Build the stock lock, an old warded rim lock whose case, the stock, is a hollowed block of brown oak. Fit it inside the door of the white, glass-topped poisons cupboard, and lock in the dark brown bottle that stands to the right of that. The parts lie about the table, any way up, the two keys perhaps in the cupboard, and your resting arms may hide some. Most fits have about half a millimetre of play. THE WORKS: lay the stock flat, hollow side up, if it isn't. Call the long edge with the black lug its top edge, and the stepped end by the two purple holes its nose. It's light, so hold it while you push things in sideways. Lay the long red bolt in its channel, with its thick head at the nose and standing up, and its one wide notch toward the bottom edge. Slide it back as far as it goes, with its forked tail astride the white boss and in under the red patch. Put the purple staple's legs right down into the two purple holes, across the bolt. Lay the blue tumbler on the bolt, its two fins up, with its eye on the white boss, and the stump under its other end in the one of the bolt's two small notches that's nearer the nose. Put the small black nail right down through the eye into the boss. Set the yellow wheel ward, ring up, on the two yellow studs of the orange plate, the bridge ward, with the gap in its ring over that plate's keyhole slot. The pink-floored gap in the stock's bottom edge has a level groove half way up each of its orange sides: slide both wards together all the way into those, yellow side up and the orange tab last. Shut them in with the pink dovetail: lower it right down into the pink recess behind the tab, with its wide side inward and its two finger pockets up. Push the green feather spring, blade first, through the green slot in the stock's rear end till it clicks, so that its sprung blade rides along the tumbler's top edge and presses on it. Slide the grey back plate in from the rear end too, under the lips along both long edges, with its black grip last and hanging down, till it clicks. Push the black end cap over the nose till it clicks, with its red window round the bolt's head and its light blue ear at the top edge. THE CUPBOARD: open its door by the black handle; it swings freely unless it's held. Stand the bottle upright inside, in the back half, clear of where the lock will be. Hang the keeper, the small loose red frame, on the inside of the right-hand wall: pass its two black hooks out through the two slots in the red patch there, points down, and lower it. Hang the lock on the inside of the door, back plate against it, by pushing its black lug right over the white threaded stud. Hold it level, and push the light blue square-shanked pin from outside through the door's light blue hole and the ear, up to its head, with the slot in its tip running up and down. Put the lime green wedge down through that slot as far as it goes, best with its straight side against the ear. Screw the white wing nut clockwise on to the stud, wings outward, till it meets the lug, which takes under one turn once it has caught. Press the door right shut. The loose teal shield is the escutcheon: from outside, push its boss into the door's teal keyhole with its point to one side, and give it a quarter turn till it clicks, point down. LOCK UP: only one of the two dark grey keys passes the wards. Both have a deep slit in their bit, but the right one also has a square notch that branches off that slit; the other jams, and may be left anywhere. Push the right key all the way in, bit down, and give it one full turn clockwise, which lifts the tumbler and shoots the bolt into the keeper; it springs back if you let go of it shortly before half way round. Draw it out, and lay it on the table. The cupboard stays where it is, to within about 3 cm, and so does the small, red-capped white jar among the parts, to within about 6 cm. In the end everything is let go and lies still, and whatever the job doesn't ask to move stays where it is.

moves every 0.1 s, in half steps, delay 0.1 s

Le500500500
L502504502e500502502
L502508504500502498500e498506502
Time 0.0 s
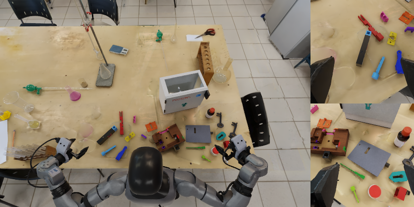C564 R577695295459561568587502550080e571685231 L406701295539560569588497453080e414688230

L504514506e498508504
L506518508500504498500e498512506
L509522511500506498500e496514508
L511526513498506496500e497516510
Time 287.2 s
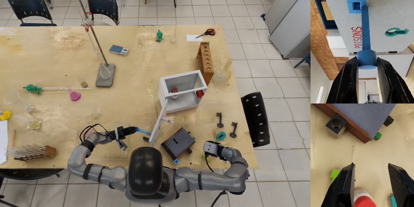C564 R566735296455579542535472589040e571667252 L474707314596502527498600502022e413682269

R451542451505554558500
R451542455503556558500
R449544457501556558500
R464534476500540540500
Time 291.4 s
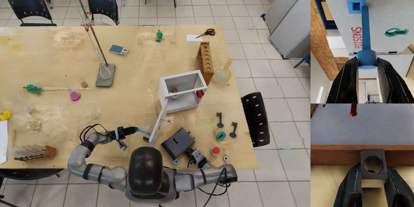C564 R545753294447550569579500561024e574689259 L474707314596502527498600502022e413682269

R500500498500500500477
R502500500500500500477
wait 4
R498494498
R498486500
R500464506498496496490
R501442514498492494490
R502428538489478485490
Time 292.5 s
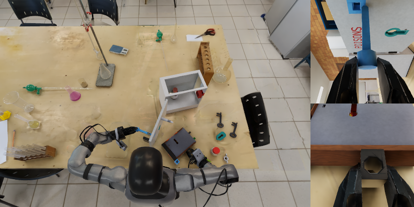C564 R547751293449554567579498562024e574685258 L474707314596502527498600502022e413682269

R496422562481462479490
R508430572472462470490
R510440566466464468490
R512442559460468460490
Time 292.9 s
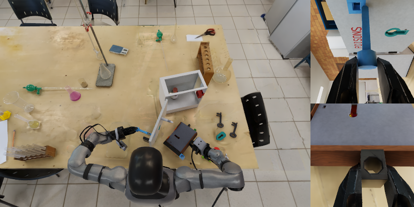C564 R550740302448571548564495577024e572670255 L474707314596502527498600502022e413682269

R516430567463470454490
R520424567465476444490
R520424561466482438490
R523426557472490432490
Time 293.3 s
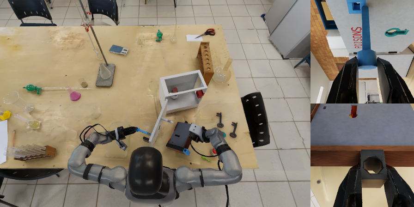C564 R551732310464592515546504589024e571670262 L474707314596502527498600502022e413682269

R525426555476494429490
R529436546480500427490
R527446542481500425490
R524464533482500427490
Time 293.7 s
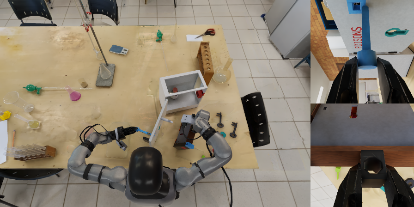C564 R553723317505600493539505592024e564670280 L474707314596502527498600502022e413682269

R520474533482500427490
R514492527491500446490
R511506521498502464490
R509502513505506486490
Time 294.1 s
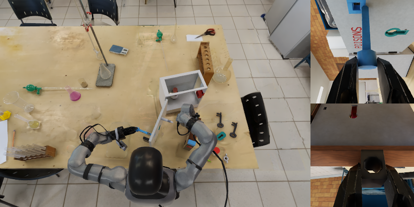C564 R556723320542588479536504593024e551667292 L474707314596502527498600502022e413682269

R497490520510502493490e482490507
R497484520512500497490e488486501
R493484518512500499490
R493484518512500499490
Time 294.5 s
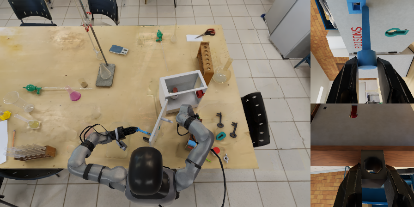C564 R557724319546586477538504592024e549668293 L474707314596502527498600502022e413682269

R493484518510498499490
R493486516508498502490
R495488512506500502490
R496492506
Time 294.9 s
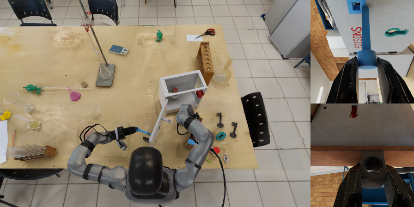C564 R557723321546586480538501593024e548667293 L474707314596502527498600502022e413682269

R498496504
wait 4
R496504500
R494506500500498504490
R496510498
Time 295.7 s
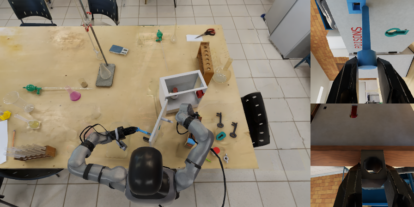C564 R556722322546587481538500593024e548667294 L474707314596502527498600502022e413682269

R500512498
R500514496e490492503
R500514496e488490503
R502512494
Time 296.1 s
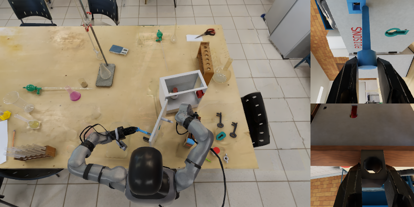C564 R555724322545588483537500593024e548667294 L474707314596502527498600502022e413682269

R506508494
R504504496
R504502498
R504502498
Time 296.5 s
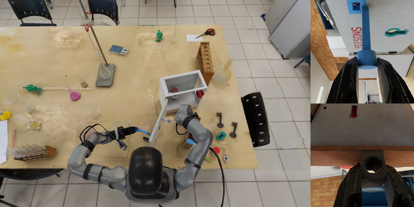C564 R556725322544588482537500593024e547666294 L474707314596502527498600502022e413682269

R504502498
hold
hold
hold
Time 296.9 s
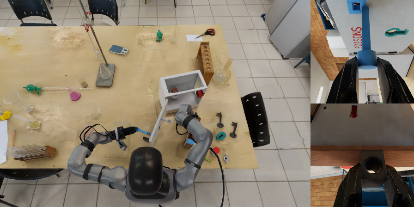C564 R556725322544588482537500593024e547666294 L474707314596502527498600502022e413682269

R498500500500500500516
R498498500500498500516
R498500500500498500514
R498504498
R498504496
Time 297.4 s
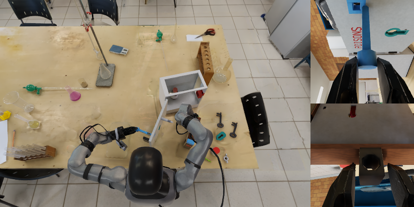C564 R556724322544588483538499593039e547666294 L474707314596502527498600502022e413682269

R500504496
R500504496
R500504498
hold
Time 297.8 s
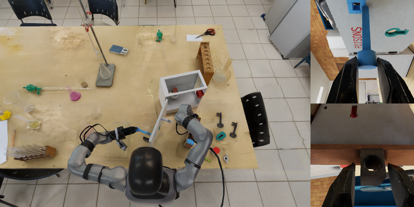C564 R556724322545588482537500593039e547666294 L474707314596502527498600502022e413682269

hold
hold
hold
R498500500509500519500
R496500500516500541500
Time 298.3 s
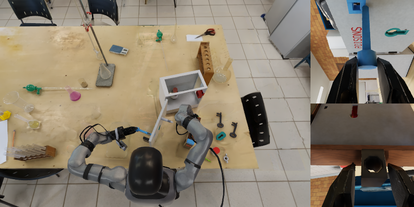C564 R556725322544588483537500593039e548666293 L474707314596502527498600502022e413682269

R492500498521500557500
R484502503522496559500
R476500505524492561500
R480498507524494561500
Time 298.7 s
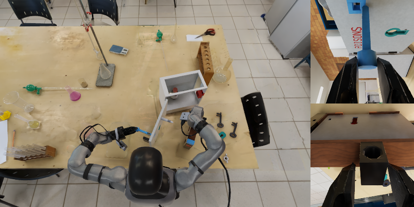C564 R557725321515599494540500592039e559666284 L474707314596502527498600502022e413682269

R474494508526492561500
R477492509526494561500
R483490509518496541500
R481488511511494523500
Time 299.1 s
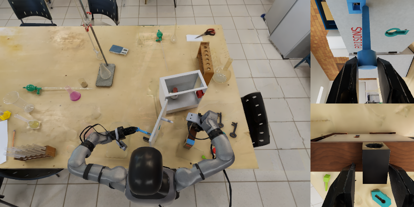C564 R556726321483598507539501592039e567668274 L474707314596502527498600502022e413682269

R485490509504496508500
R492494504
R494496502
R494496502
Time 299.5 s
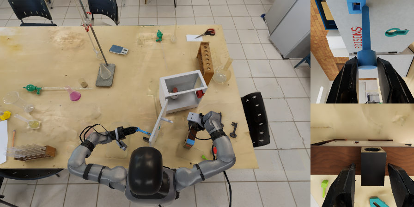C564 R555725322478597509537500593039e568669273 L474707314596502527498600502022e413682269

R494496502
R496498500
hold
hold
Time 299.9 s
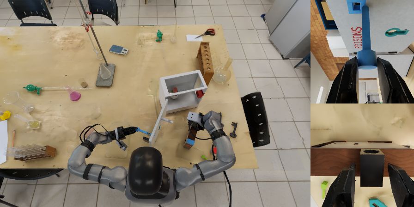C564 R554724322477597510537500593039e568669273 L474707314596502527498600502022e413682269

hold
R498504500
R496506500500500502500
R494510500
R494508502
R496506502
R498504502
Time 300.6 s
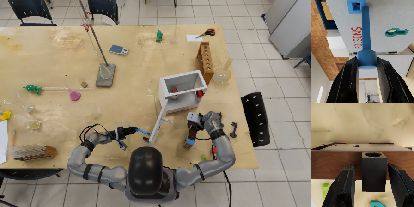C564 R553726322476597509537500593039e568669273 L474707314596502527498600502022e413682269

hold
hold
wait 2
R500500500502502500461
R500500500502502500461
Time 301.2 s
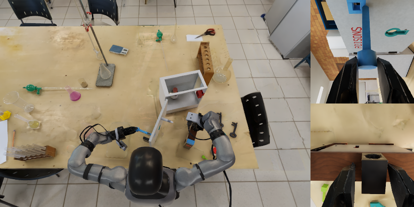C564 R553726323476597510537500593032e568669274 L474707314596502527498600502022e413682269

R500500498500500500475
R500500498500500500477
R500500498500500500476
R500500500500500500476
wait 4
R500494500
R500488500
R494466498
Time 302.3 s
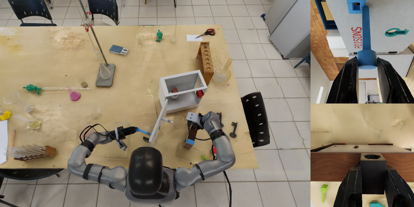C564 R553726322476597510538500593024e568669273 L474707314596502527498600502022e413682269

R486444501
R446432495502500502490
R411434489502502504490
R384436477
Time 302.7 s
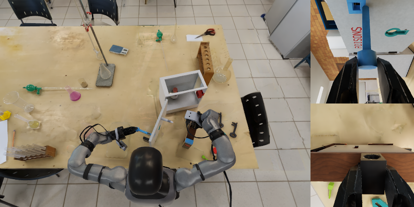C564 R548718322476597510538500592024e566666274 L474707314596502527498600502022e413682269

R378438473
R407452484
R434468494
R466480502
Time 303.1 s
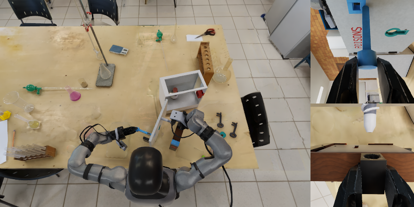C564 R529710317474596508537503593024e562661278 L474707314596502527498600502022e413682269

R482482507
R492484506
R494486508506500502490
R494486508506498502490
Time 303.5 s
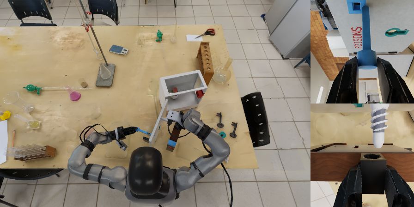C564 R526709317475597507539503592024e560661280 L474707314596502527498600502022e413682269

R496488508506498502490
R496488508506498502490
R496490508
R498492506
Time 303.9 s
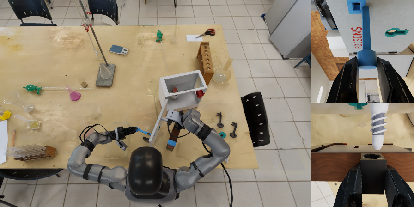C564 R526708318474596508538502593024e560661280 L474707314596502527498600502022e413682269

R500496502
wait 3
R498500502
R494498504
R492496508500500498490
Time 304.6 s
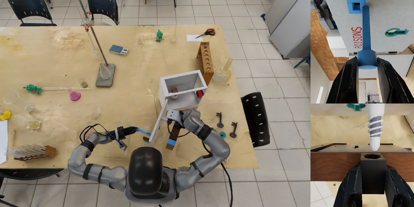C564 R526708318474596509538501593024e560660280 L474707314596502527498600502022e413682269

R492496508
R494498506
R492500506
R490500507
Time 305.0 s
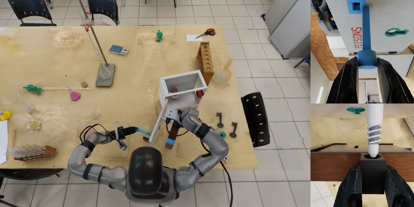C564 R524707319475596509537501593024e559660281 L474707314596502527498600502022e413682269

R490500505
R492500502
R490500505
R488500505
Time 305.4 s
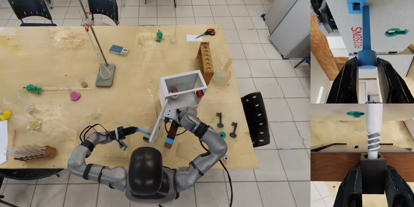C564 R523707320475596509537501593024e557660282 L474707314596502527498600502022e413682269

R490500505
R490500505
R490500505
R488500505
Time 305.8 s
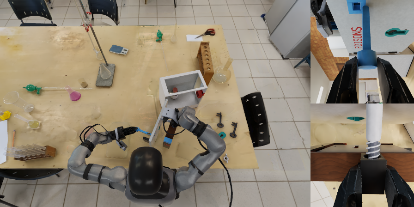C564 R521707321475596509537501593024e556660284 L474707314596502527498600502022e413682269

R492500504
R488500507
R485502509
R500500500500500500490
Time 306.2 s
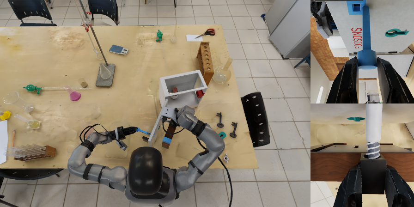C564 R520707320475597508539502592024e555660284 L474707314596502527498600502022e413682269

R500500500500500500490
hold
hold
hold
